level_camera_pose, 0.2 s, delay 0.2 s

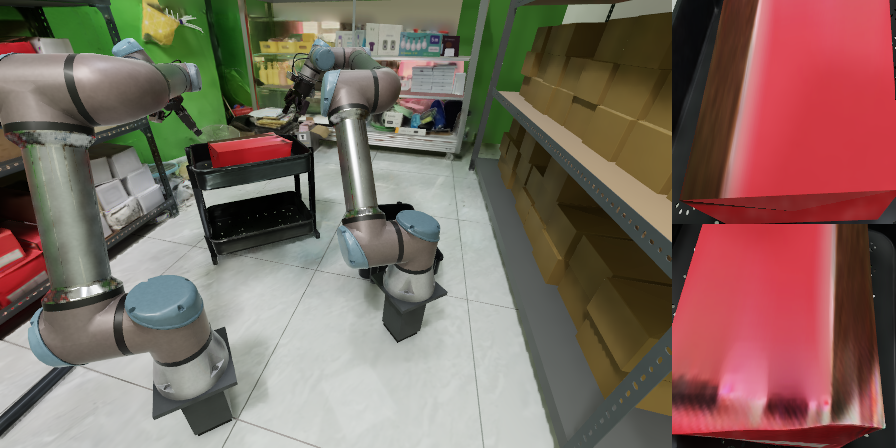R -204 294 1343, -49 86 -10, -54 -21 81, 88. L -521 293 1131, 29 86 41, 55 20 -81, 87. Camera 835, 0 53 85, 100 0 0
R449574586451586490446479581088 L370573533529586541555520419087

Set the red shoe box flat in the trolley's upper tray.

done
